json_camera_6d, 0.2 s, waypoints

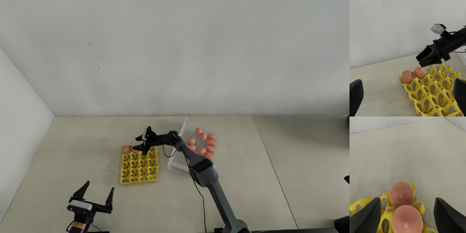R -216 152 986, -94 17 29, 10 -68 73, 56. L -309 293 720, 17 -68 71, 97 25 0, 99. Camera 968, 3 -63 -78
{"right": {"position": [-0.216, 0.152, 0.986], "rotation": [-0.318, -0.716, -0.621, 0.098, -0.677, 0.729], "gripper": 0.056}, "left": {"position": [-0.309, 0.293, 0.720], "rotation": [0.180, -0.688, -0.703, 0.968, 0.250, 0.003], "gripper": 0.099}}

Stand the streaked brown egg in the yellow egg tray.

{"right": {"position": [-0.183, 0.134, 0.974], "rotation": [-0.293, -0.814, -0.501, 0.220, -0.567, 0.794], "gripper": 0.057}, "left": {"position": [-0.309, 0.293, 0.719], "rotation": [0.179, -0.688, -0.704, 0.968, 0.250, 0.002], "gripper": 0.099}}
